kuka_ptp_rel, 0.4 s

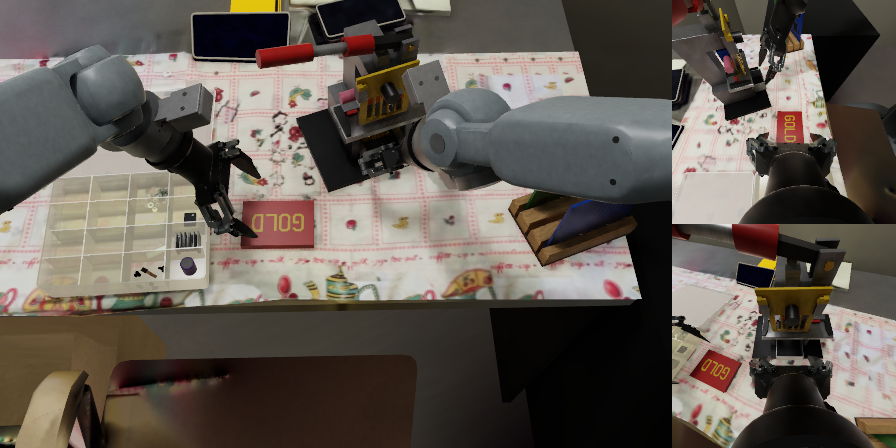R joints 46 66 -108 81 137 -17 20, 660 -111 49, 48 15 -86, 28 -96 -1, 88. L joints 139 65 -73 -61 -68 -1 53, 586 92 54, -3 -50 -86, -100 6 0, 97. Camera 111 13 876, 47 -3 -88, -7 -100 0

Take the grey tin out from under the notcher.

R: PTP_REL {A1 -1.37, A2 0.88, A3 0.01, A4 -1.79, A5 -0.25, A6 0.21, A7 -0.58}
R: GRIP(88.4)
L: PTP_REL {A1 -0.17, A2 -0.14, A3 0.03, A4 -0.36, A5 0.02, A6 0.11, A7 -0.11}
L: GRIP(97.3)
